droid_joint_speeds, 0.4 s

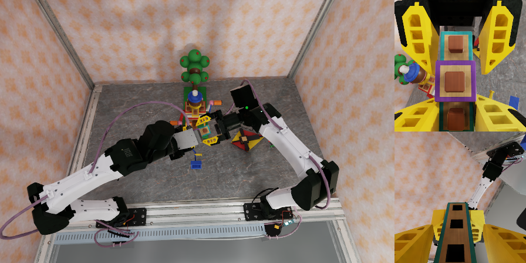R joints 26 79 77 -48 -66 102, 211 -33 313, -17 93 -31, -82 -31 -48, 53. L joints -58 66 71 -37 -11 28, 199 12 308, 57 -64 -52, -81 -33 -48, 31. Camera -175 4 956, 52 -3 -85, -5 -100 0

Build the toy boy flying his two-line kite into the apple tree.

[0.01, 0.00, 0.01, -0.01, 0.02, 0.00, 0.89, 0.01, 0.00, 0.00, 0.00, 0.00, -0.01, 1.00]
